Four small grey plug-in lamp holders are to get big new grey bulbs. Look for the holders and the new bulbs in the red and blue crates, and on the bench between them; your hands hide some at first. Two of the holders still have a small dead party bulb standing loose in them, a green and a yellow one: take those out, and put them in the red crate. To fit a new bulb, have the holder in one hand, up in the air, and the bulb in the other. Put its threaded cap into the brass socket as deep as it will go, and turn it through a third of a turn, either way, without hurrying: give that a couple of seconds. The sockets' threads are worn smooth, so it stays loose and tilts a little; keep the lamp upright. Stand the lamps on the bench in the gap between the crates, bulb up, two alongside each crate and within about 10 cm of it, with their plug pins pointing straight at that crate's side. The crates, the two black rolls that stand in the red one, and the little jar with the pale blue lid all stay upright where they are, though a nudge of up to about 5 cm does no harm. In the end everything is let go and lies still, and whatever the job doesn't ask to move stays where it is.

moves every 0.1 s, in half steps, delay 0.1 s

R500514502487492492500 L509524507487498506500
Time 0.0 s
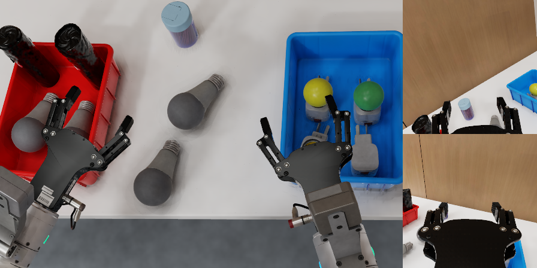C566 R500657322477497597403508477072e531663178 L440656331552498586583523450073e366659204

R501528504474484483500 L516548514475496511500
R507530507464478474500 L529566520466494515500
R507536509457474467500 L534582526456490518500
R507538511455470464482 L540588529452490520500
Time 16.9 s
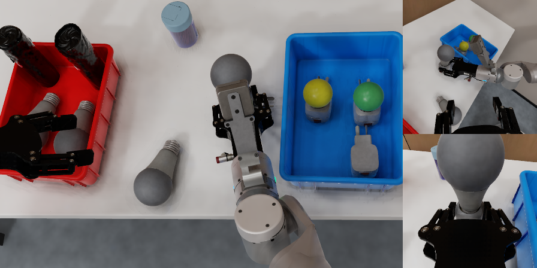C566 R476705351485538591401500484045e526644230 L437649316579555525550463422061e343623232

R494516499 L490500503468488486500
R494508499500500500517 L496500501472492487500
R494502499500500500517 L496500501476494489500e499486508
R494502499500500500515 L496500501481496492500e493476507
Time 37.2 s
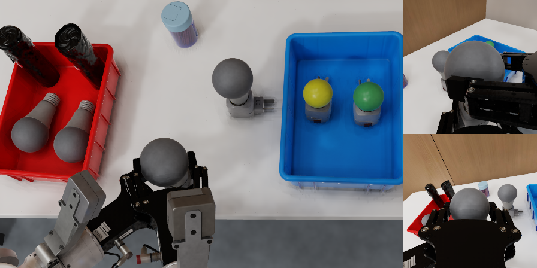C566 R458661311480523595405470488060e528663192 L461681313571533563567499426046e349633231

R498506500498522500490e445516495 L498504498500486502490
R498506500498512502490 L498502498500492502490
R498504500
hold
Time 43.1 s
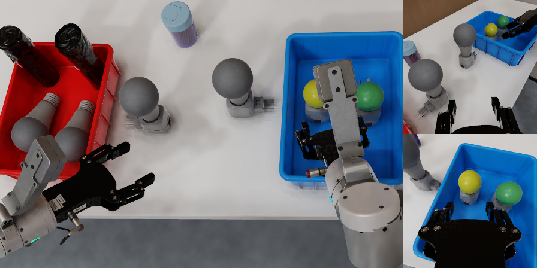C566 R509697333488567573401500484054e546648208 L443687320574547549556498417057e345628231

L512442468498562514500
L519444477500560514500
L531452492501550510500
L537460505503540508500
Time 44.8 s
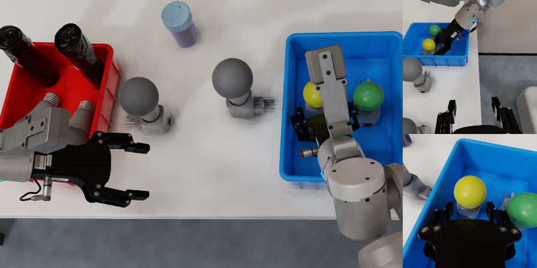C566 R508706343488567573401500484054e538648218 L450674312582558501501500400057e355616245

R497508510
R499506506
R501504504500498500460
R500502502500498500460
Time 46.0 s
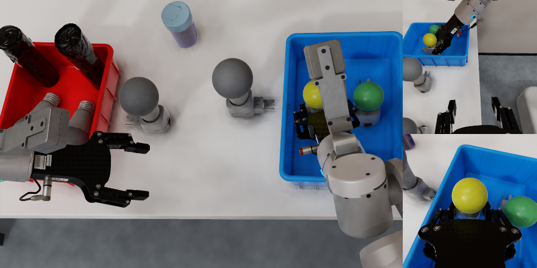C566 R507700341487568572402500483042e541647217 L450674312582558501501500400057e355616245

R474438457502474502490
R457440445502458500490
R439438433502448500490
R430436426502440498490
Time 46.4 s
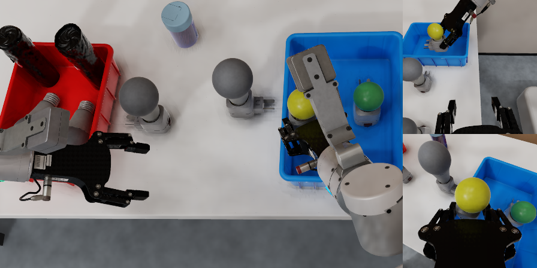C566 R499688331469567568408499460042e550642212 L450674312582558501501500400057e355616245

R424436425502434498490
R417454434502430498490
R410472441502428500490
R410508461502434500490
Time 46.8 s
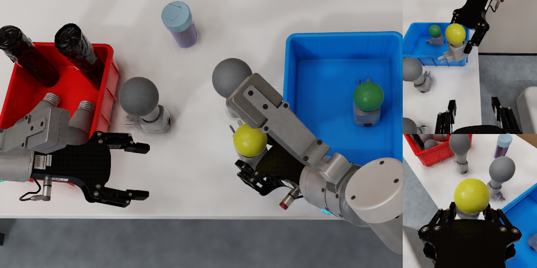C566 R481678315441567545439499421042e557632215 L450674312582558501501500400057e355616245

R411534481502438500490
R416548491500446500490
R425550498500454498490
R446540501500468498490
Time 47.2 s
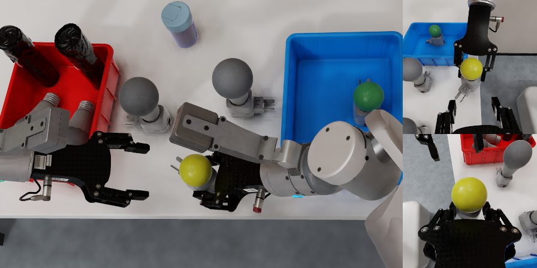C566 R464685310427566516479500402042e548630227 L450674312582558501501500400057e355616245

R462526503500478500490
R484512504500490500490
R494502503
hold
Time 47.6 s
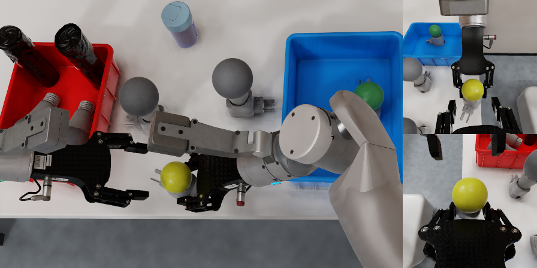C566 R457690310426567506492500400042e538630234 L450674312582558501501500400057e355616245

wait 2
L516512500
L534526500
L540530497
L536528497
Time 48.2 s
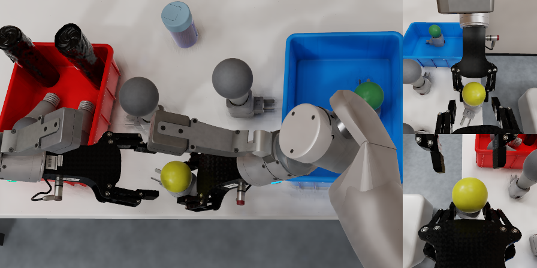C566 R457690310426567506492500400042e538630234 L454676312582558501501500400057e357618246

L526520501
L522516497
L514512498
L512510498
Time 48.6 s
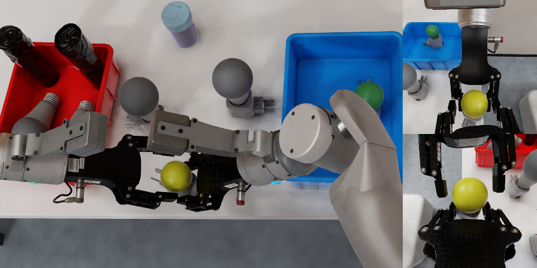C566 R457690310426567506492500400042e538630234 L458680312582558501501500400057e361620248

L508508501502500498460
L504504499502502498460
L502504498500500500460
L502502500500500502460
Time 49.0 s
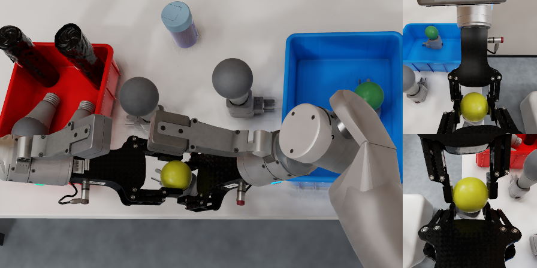C566 R457690310426567506492500400042e538630234 L459681312582557501501500400042e362620248

L502502500500500500460
L500502500500500500460
L500490498
L500478498
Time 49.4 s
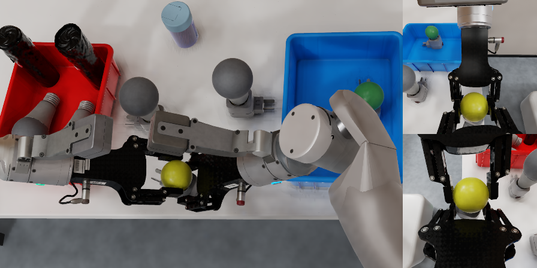C566 R457690310426567506492500400042e538630234 L460681312582557501501500400042e362620248

L500458502
Re504490503 L502444504
R500514502500510500490e509498495 L480444515502492500490
R505530505500518498490 L457450526502486500490
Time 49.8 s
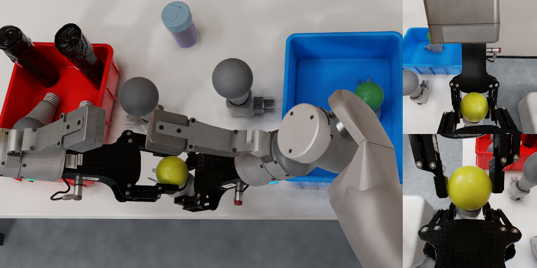C566 R457690311426566507491500400042e539630234 L459673312582558501502500400042e359618247

R498530500498536500490 L428480554502466500490
R494522503498550500490 L417504575502452500490
R492518499498560502490 L407524579498446500490
R488518502498570502490 L410526582498444498490
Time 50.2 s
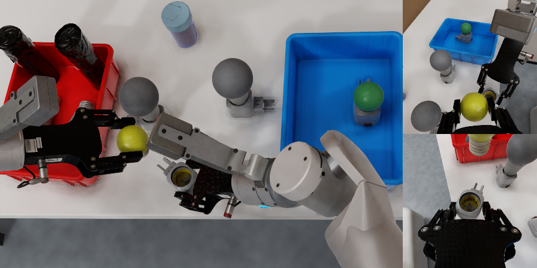C566 R457694314432567530461501408042e543635227 L445671325578557524529501404042e351617243

R487522496498572502490 L408532581500444498490e482532470
R481522494498570502490 L409538578500444500490e491538475
R477522493499570504490 L411544576498442500490
R475522495497570506490 L413548578498444498490
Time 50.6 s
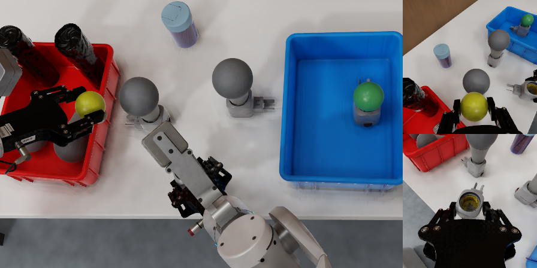C566 R457698317459566562418503442042e537650215 L425677342562557554565501424042e348622238

R477528493497560506490 L419552575500446498490
R477530493497552504490e384548461 L419554575500444500490
R487538494496536502490e418528474 L437560557498456498490
R485542492497520504490 L453564544500466498490
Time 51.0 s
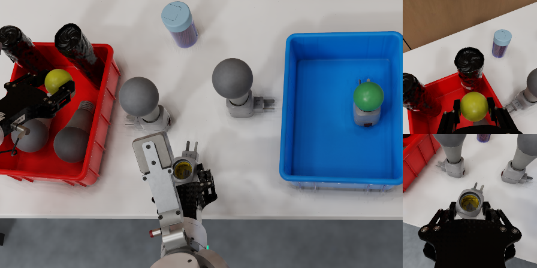C566 R455702318486565574402502481042e517662207 L408687358536557574590501456042e353629238

R498536496498510500490 L475560523500482498490
R495528495 L497554506
R495522495 L500540502
R495518495 L502530500
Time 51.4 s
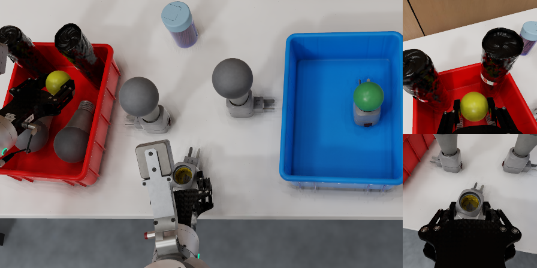C566 R454707318491566575401500488042e511663205 L403699363528557577594500466042e360633239

R495512495498498500524e511494511 L502518500
R496506497498498500524e514494512 L502514500
R502502500500500498521 L500508500500500500514
R500504498500500498506 L502502500500500500512
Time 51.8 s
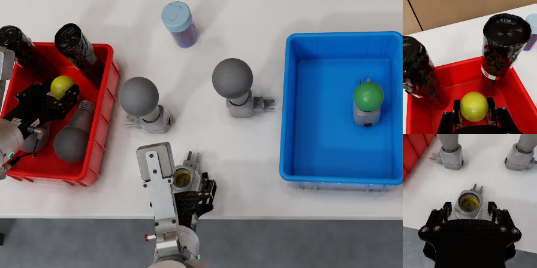C566 R454708317490566574401500487062e513663206 L403702363528557577594500466042e362634240

R498506496 L502500500500500500510
R498506496
hold
hold
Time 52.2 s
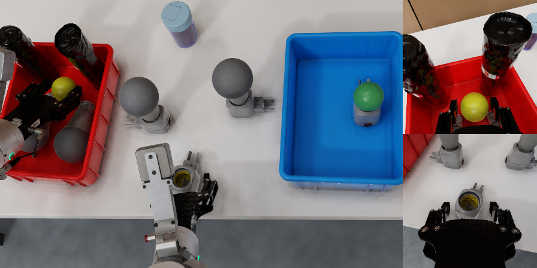C566 R454709317491566574401500487065e513663207 L403703363528557577594500466053e362634240

hold
R500498502504484501500
R498494502510466503500
R505490505519450504500 L497486492
R502488504521440505500 L494474485
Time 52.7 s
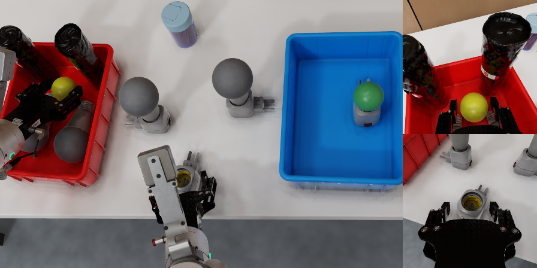C566 R452708317476562575405499470065e521660208 L403702362528557577594500466053e361634239

R511492505521436507500 L484454474501500504500
R511496505519432510500 L481444462499502506500
R513504506517436510500 L480454458492510519516
R513504510516440512500 L477470461488516534516e465472492
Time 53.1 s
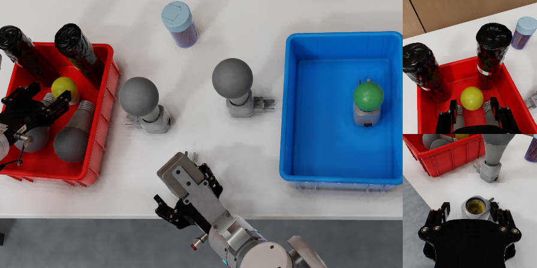C566 R450706317436547561431499428065e536652213 L401695356526560575593504464056e353631236

R511506511509452511500 L475476461484524548510e477462507
R508504513507464507500 L474478455481526555500
R501502508504480503460 L470478456480528561500
R501502506500496500460 L472480455478532563500
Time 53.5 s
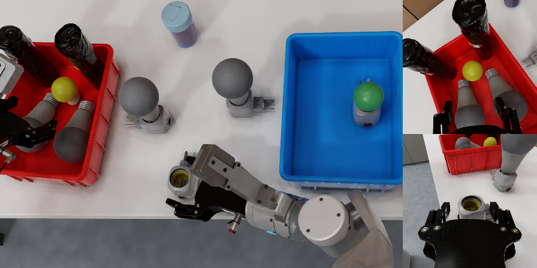C566 R452707317416538539458500409060e533647223 L395692345512578562579530447069e348624237

R498502500500500500460 L478482469482526551500
R498502498500500500460 L485484480489518538500
R498500498500500500460 L490492487493512527500
R498500496500500500460 L493498493494510519500
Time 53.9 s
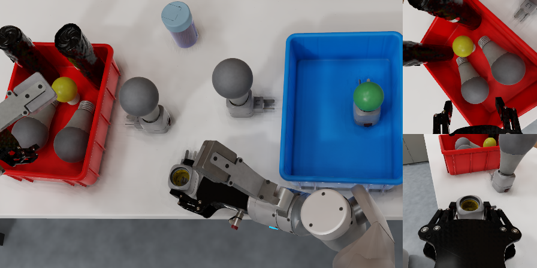C566 R452707318416538539458500409044e532647224 L391691338493586551556546431069e349614242

R498486496 L492506497496506513500
R500470500 L490508503497504510500
R502442500500494500490 L492510503497502506500e510482513
R506422499500490502490 L494506503499502504500e507480511
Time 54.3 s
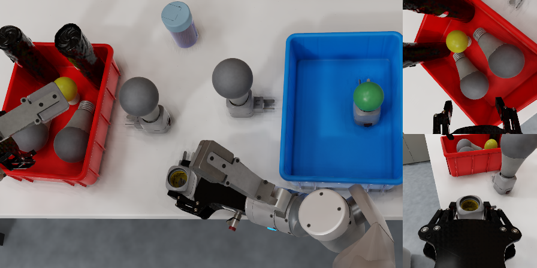C566 R452704317416539537459500409044e534646224 L390693337488587548549548427069e351612245

R513410494502478502490 L495498507
R520410485502466502490 L499498504
R523416491504466499490
R524430495504472499490
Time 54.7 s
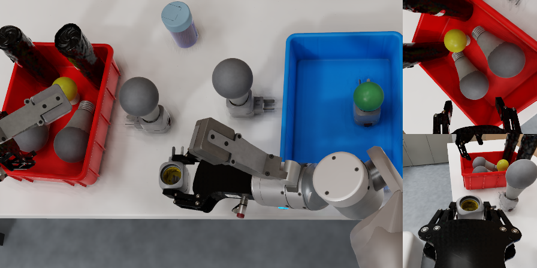C566 R454687313410538520477499403044e538640227 L389693337487587548547548426069e352610246

R514460500502484500490
R505486505
R498498502
hold
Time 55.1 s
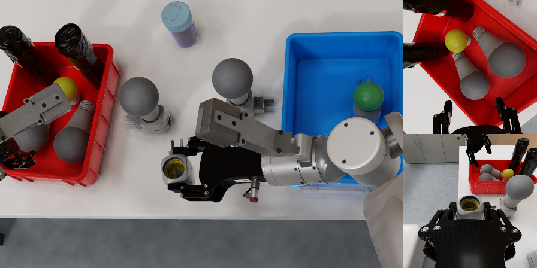C566 R456681313408538512487500401044e538635231 L389693338487586549547548426069e352610246

hold
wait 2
R502498500502500504490 L497522506
R508498499503500506490 L496546513
R508500499 L490558513
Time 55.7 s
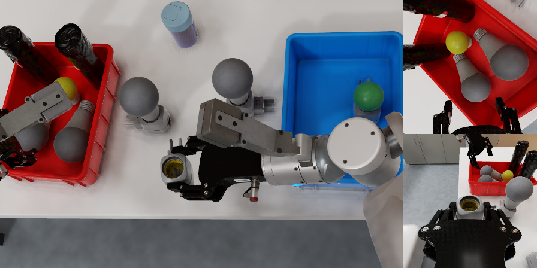C566 R456680313408536512488501401044e538635231 L389695339487586549547549427069e353611246

R506500501 L488556516
R504500501 L490544515
L493534511
R502498502 L495524509
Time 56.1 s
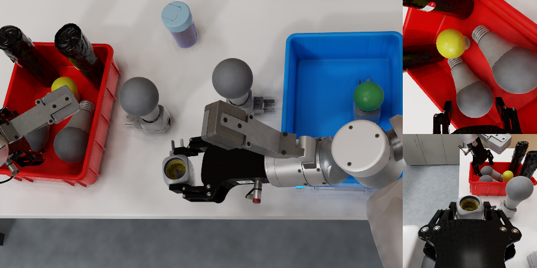C566 R457681313407536512488501401044e538636230 L387705343487586549547549427069e358614248

R502498504 L495520505
Re506490503 L496514502
Re507488505 L498512500
R504504499 L498506500498500500460
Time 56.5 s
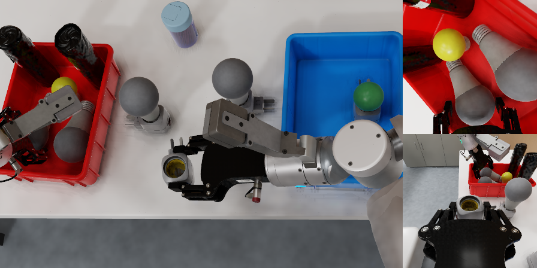C566 R457680313407535512487501401044e538635231 L386708344487586549547549427069e360616249

L500504498498500500460
L500502500500500500460
L500502500500500500460
L500502498500500500460
